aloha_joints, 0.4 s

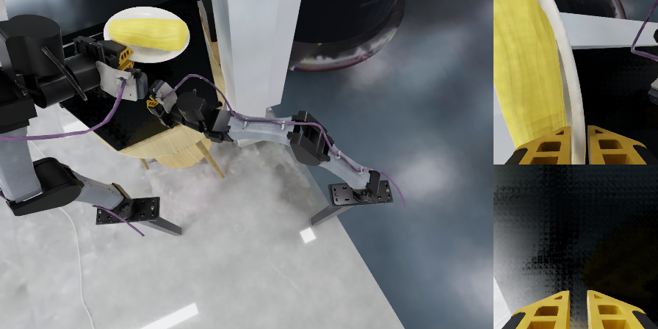R joints 69 143 123 13 11 1, 282 257 237, 53 84 -11, 85 -53 1, 8. L joints -49 85 143 -88 -10 78, 205 211 518, 70 -53 -48, -45 19 -87, 7. Camera -197 2 978, 33 -2 -95, -7 -100 -1
[-0.856, 1.475, 2.496, -1.530, -0.182, 1.355, 0.07, 1.207, 2.492, 2.145, 0.233, 0.200, 0.017, 0.08]

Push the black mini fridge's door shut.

[-0.856, 1.475, 2.496, -1.530, -0.182, 1.355, 0.00, 1.189, 2.509, 2.187, 0.225, 0.209, 0.019, 0.08]
